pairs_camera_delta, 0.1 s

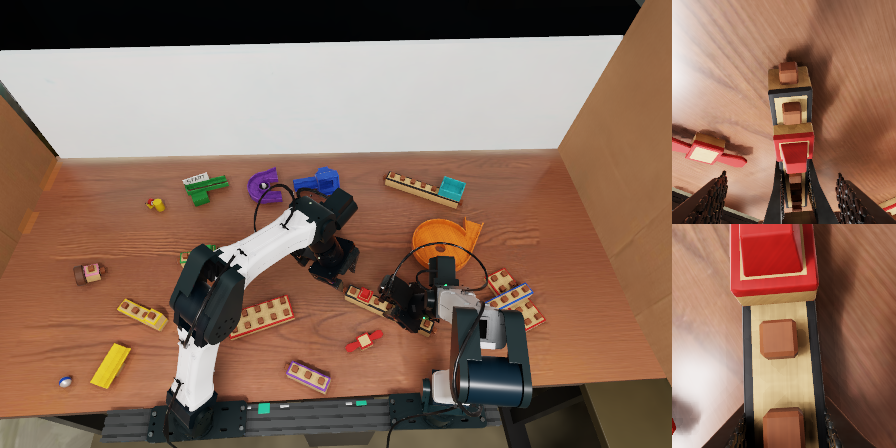R 132 210 995, -55 22 80, 43 -75 50, 32. L 21 126 947, 34 61 72, 51 -76 40, 55. Camera 964, 0 -56 -83

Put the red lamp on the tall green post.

R: position x=+0 y=+2 z=+1 rotation rx=-0.6 ry=+0.5 rz=+0.0 grip=-32 | L: position x=+18 y=+3 z=+6 rotation rx=-6.4 ry=+1.2 rz=-4.3 grip=-1
